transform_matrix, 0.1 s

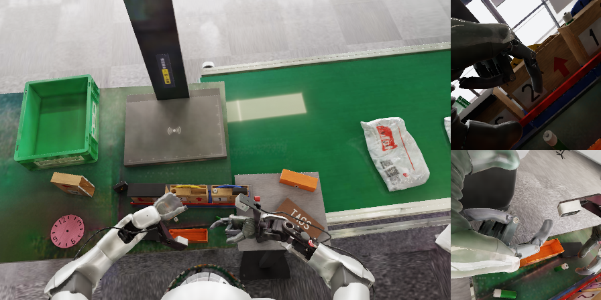R 288 -28 210, -64 73 25, 58 67 -45, 72, tips 23 100 125, 22 184 122, 2 108 56, -15 114 66, -36 110 60. L 386 151 104, 19 6 -98, -51 86 -4, 36, tips 21 -111 124, 23 -157 127, 2 -109 60, -15 -115 69, -37 -114 64. Camera 73 -34 1300, 43 -1 -90, -3 -100 -1
right matrix: 0.499 0.585 -0.639 0.288 0.143 0.672 0.726 -0.028 0.855 -0.454 0.252 0.210; gripper: 0.072; thumb: 0.023 0.100 0.125; index: 0.022 0.184 0.122; middle: 0.002 0.108 0.056; ring: -0.015 0.114 0.066; little: -0.036 0.110 0.060
left matrix: -0.841 -0.508 0.187 0.386 -0.507 0.860 0.059 0.151 -0.191 -0.045 -0.981 0.104; gripper: 0.036; thumb: 0.021 -0.111 0.124; index: 0.023 -0.157 0.127; middle: 0.002 -0.109 0.060; ring: -0.015 -0.115 0.069; little: -0.037 -0.114 0.064

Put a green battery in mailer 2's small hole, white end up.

right matrix: 0.499 0.585 -0.639 0.288 0.143 0.671 0.727 -0.028 0.855 -0.454 0.251 0.210; gripper: 0.074; thumb: 0.023 0.101 0.125
left matrix: -0.854 -0.484 0.191 0.384 -0.480 0.875 0.072 0.154 -0.202 -0.030 -0.979 0.099; gripper: 0.040; thumb: 0.021 -0.112 0.124
